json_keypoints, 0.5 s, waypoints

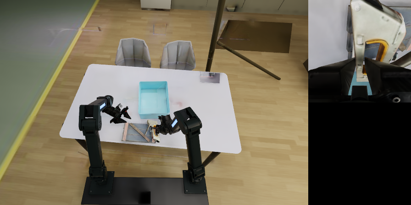R 334 -59 82, 29 42 -86, -2 90 44, 14. L 366 147 201, -8 -66 -75, -28 74 -62, 42. Camera -152 -27 1216, 54 -1 -84, -1 -100 0
{"right": {"points": [299.1, -109.7, 185.3, 334.4, -74.2, 75.0, 333.8, -44.0, 89.6]}, "left": {"points": [375.4, 226.1, 291.1, 357.3, 170.0, 182.1, 374.6, 124.6, 220.1]}}

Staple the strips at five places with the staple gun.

{"right": {"points": [304.0, -64.1, 185.7, 334.5, 3.4, 90.7, 335.5, 18.4, 103.9]}, "left": {"points": [375.7, 227.0, 291.0, 357.4, 171.0, 182.0, 374.7, 125.4, 220.0]}}
